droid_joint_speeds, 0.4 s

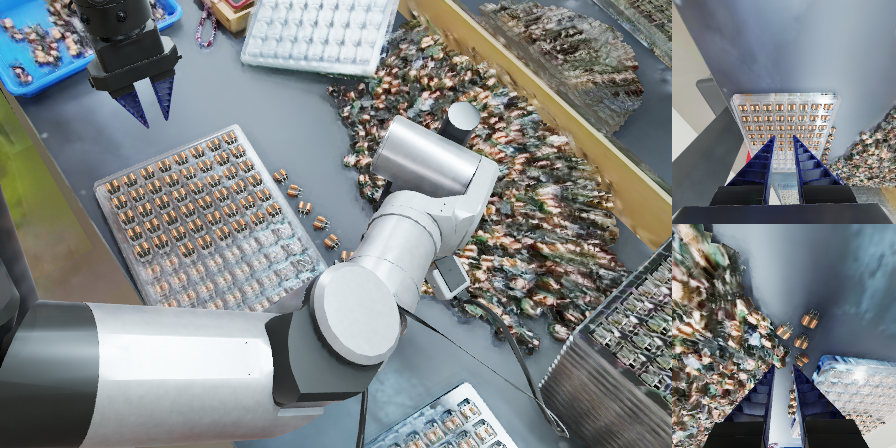R joints -62 -27 50 -52 -68 71 27, 450 -108 43, 1 14 -99, -100 -5 -2, 27. L joints -27 69 -33 -116 75 77 -38, 288 236 127, -2 -17 -98, 100 -10 0, 28. Camera 115 -467 914, 30 44 -85, 82 -57 0

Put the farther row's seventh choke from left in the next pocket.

[-0.03, 0.05, -0.01, 0.16, -0.02, -0.03, -0.10, 0.75, 0.00, 0.00, 0.00, 0.00, 0.00, 0.00, 0.00, 0.74]
